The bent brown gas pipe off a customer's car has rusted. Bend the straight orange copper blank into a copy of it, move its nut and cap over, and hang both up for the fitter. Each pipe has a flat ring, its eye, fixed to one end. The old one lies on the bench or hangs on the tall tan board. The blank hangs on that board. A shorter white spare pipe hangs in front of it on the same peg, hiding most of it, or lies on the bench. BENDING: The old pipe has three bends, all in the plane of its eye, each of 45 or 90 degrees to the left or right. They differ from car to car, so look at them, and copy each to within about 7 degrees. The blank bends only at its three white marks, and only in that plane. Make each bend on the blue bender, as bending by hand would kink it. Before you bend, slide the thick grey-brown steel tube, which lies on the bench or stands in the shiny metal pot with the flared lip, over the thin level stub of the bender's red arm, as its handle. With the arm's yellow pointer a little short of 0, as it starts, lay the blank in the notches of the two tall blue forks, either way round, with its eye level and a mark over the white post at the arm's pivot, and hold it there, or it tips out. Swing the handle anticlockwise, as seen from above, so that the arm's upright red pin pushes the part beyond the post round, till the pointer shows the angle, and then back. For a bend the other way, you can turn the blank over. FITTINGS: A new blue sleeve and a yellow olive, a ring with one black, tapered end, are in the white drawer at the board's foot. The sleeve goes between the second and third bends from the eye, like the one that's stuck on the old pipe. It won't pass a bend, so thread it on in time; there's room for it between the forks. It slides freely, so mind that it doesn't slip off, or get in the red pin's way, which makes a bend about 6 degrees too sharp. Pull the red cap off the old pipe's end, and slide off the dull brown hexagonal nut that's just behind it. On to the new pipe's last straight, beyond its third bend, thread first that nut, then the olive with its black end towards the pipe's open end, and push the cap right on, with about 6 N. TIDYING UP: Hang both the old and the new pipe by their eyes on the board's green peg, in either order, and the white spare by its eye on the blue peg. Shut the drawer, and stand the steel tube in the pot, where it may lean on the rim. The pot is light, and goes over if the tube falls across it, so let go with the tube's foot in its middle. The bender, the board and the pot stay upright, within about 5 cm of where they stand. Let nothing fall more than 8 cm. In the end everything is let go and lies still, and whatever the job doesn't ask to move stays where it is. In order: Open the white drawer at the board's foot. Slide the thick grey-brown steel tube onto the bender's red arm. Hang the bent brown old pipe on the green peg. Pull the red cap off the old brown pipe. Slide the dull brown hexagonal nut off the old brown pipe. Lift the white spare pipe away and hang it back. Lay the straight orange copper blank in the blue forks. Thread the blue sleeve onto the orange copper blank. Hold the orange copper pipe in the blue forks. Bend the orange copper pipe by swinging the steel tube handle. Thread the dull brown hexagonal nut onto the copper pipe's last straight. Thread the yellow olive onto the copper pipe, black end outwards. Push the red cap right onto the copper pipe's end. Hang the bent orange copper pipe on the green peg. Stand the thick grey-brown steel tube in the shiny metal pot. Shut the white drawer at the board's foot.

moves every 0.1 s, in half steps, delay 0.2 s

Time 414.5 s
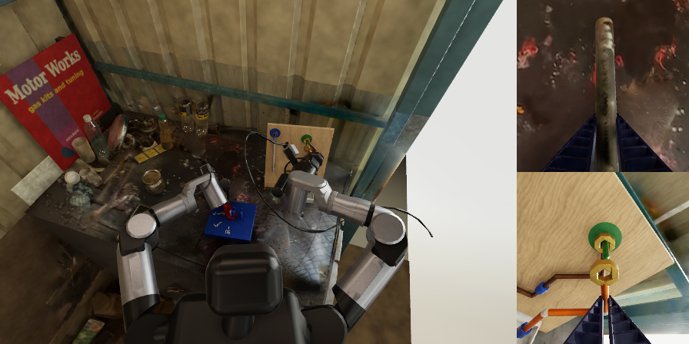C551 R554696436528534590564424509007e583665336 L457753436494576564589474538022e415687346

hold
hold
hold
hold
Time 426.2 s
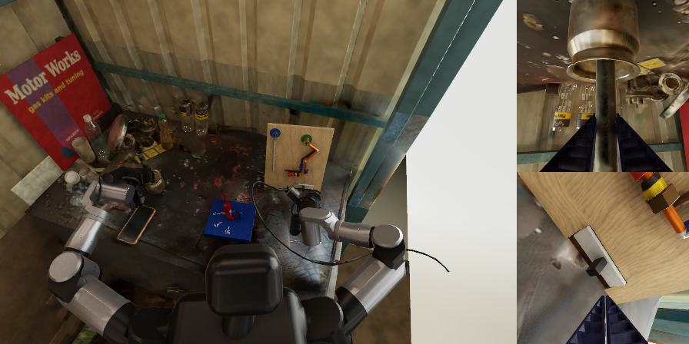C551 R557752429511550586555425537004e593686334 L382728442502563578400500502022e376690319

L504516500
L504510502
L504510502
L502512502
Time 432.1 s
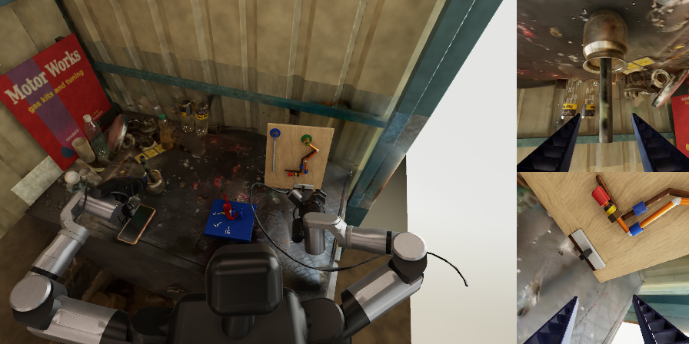C551 R556735413510550586555425537060e598676324 L382717423502562578400500503059e368678301

done
